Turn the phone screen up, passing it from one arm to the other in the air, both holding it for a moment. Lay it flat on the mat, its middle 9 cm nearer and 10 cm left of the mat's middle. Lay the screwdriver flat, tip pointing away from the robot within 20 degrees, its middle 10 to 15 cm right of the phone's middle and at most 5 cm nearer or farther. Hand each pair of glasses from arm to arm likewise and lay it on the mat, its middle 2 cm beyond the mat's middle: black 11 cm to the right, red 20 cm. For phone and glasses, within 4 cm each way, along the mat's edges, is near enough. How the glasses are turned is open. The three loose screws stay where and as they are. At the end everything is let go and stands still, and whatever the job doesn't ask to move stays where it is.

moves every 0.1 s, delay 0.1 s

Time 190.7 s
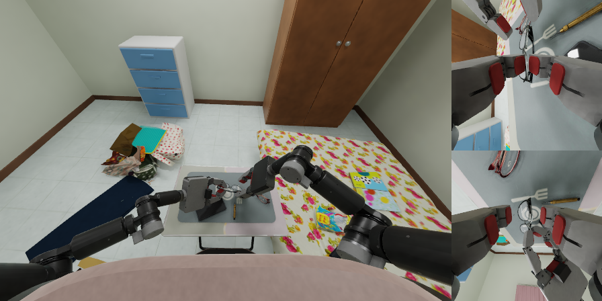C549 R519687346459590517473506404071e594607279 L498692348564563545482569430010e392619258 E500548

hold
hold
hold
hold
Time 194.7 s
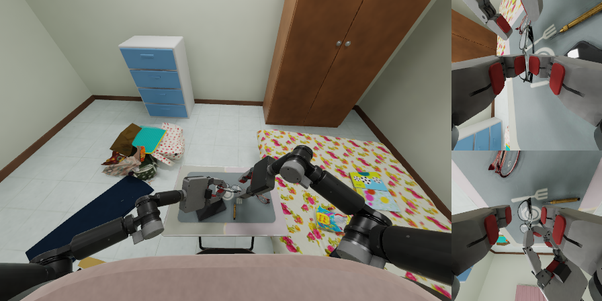C549 R519687346459590517473506404071e594607279 L498692348564563545482569430010e392619258 E500548

hold
hold
R499503501499501500496
R498506502
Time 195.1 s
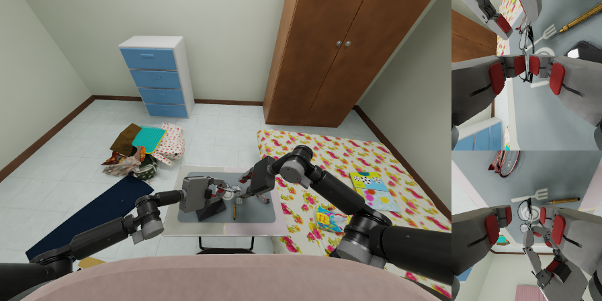C549 R519689345460590516473505404065e593606279 L498692348564563545482569430010e392619258 E500548

R495510502498501500500
R493513503498501500495
R494513504
R495513503499501500500
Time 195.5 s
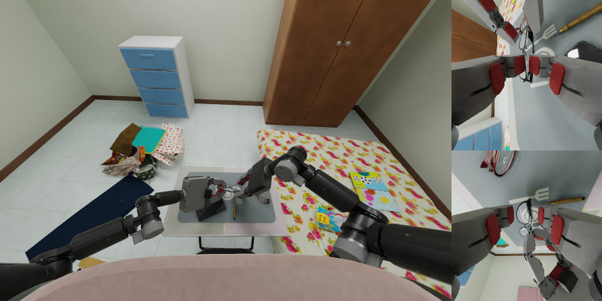C549 R517694347460590515472503404062e591605281 L498692348564563545482569430010e392619258 E500548

R496509502
R497505501499500500505
R499502500
hold
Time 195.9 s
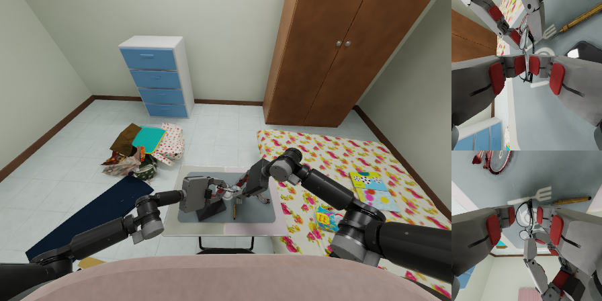C549 R516696347460591514471502404060e589604281 L498692348564563545482569430010e392619258 E500548

hold
hold
R500500500500500500507
hold
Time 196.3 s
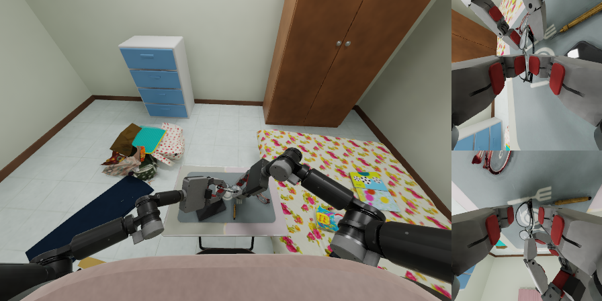C549 R516696347460591514471502404058e589604282 L498692348564563545482569430010e392619258 E500548

hold
hold
hold
R500500500500500500507
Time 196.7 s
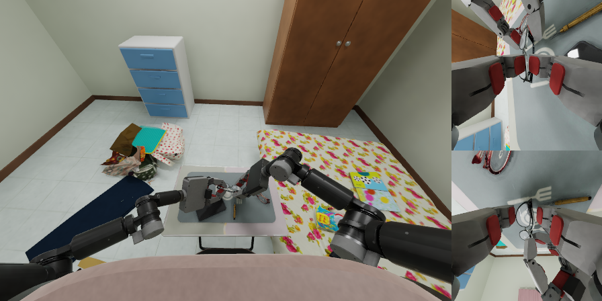C549 R516696347460591514471502404057e589604282 L498692348564563545482569430010e392619258 E500548

hold
hold
hold
hold
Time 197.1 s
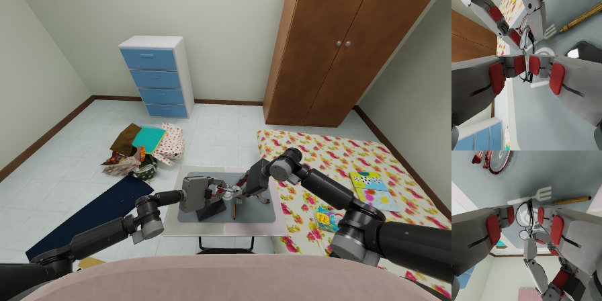C549 R516696347460591514471502404054e589604282 L498692348564563545482569430010e392619258 E500548

R500500500500500500507
hold
hold
hold
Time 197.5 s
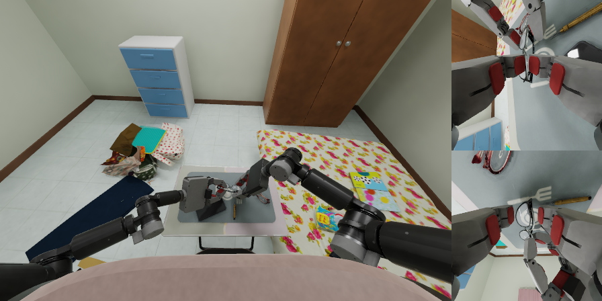C549 R516696347460591514471502404059e589604282 L498692348564563545482569430010e392619258 E500548

hold
R500500500500500500507
hold
hold
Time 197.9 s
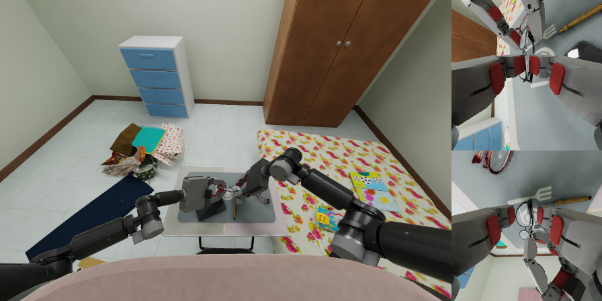C549 R516696347460590514471502404057e589604282 L498692348564563545482569430010e392619258 E500548

hold
hold
R500501500500500500506
hold
